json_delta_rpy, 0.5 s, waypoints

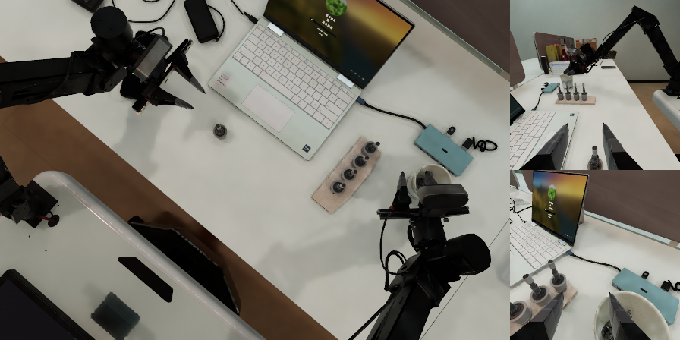R 559 -312 111, 72 62 -31, 65 -76 -2, 46. L 402 119 172, 7 -100 0, -100 -7 -1, 34. Camera 294 -110 889, 10 7 -99, 62 -78 0

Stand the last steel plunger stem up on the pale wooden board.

{"right": {"position": {"x": -75.2, "y": 130.6, "z": 14.4}, "rotation": {"roll": -0.4, "pitch": -0.2, "yaw": -1.8}, "grip": 0.54}, "left": {"position": {"x": -6.2, "y": 14.9, "z": -3.3}, "rotation": {"roll": 0.0, "pitch": 0.5, "yaw": -1.6}, "grip": 0.40}}
